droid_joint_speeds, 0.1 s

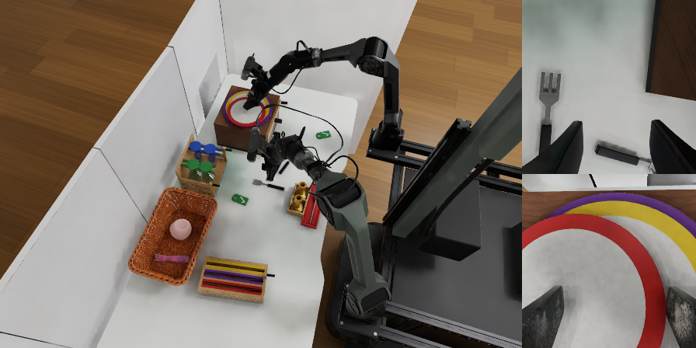R joints -1 112 -81 23 31 -18, 509 -266 163, 56 21 -80, 10 -98 -19, 67. L joints -48 125 -95 9 38 -62, 380 -71 106, 34 -29 -89, 12 -93 35, 46. Camera 206 568 1107, 15 -50 -85, -96 -29 0

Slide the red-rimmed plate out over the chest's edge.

[0.16, -0.02, 0.03, -0.16, -0.06, 0.26, 0.33, 0.05, -0.09, 0.22, -0.01, -0.71, -0.30, 0.54]
